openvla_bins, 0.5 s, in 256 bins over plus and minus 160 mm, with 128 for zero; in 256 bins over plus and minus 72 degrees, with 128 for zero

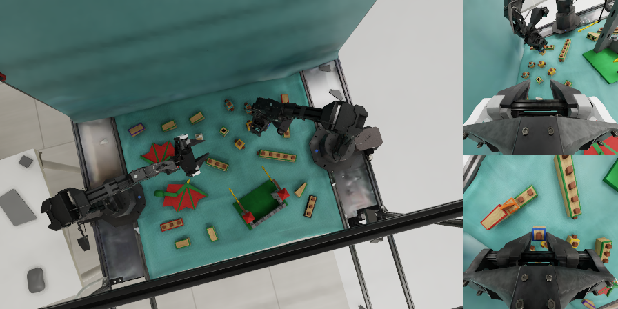R 141 -129 1438, 19 24 95, -50 86 -12, 31. L -103 -25 1290, 76 -36 53, 29 93 22, 46. Camera 1495, 1 -12 -99

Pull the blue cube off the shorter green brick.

127 128 128 128 128 127 0 128 128 128 128 128 128 182
